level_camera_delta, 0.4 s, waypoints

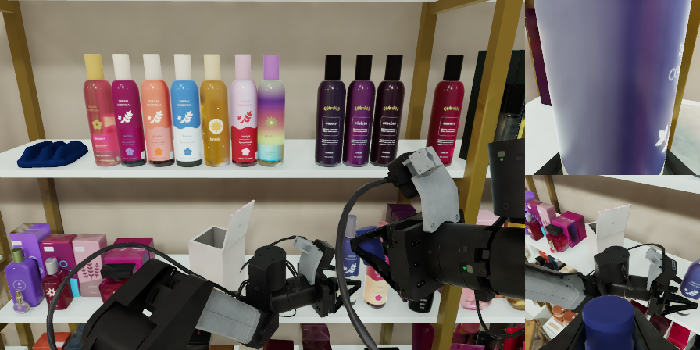R 125 204 365, -54 32 78, 83 1 56, 25. L 173 421 605, 93 -2 36, 36 -4 -93, 45. Camera 498, 0 32 95, 100 0 0

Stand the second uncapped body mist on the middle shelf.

R501513499495490496475 L511502518503498499455
